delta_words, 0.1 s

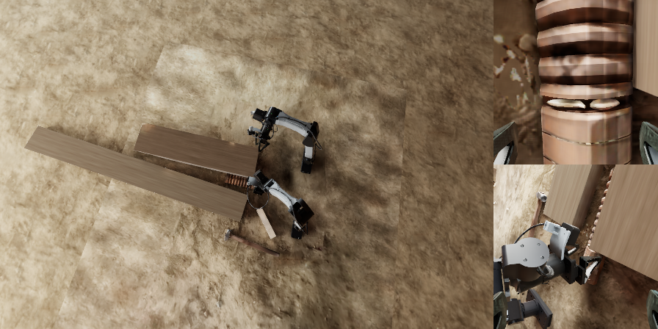R 72 1071 340, -37 57 -74, -14 75 65, 98. L 70 1297 120, -31 95 5, 25 3 97, 85. Camera 1339, 0 98 21, 100 0 0

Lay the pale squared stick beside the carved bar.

R right 0 open 1 L right 7 up 34 near 19 tipaway 2 cw 4 tipleft 1 open 1
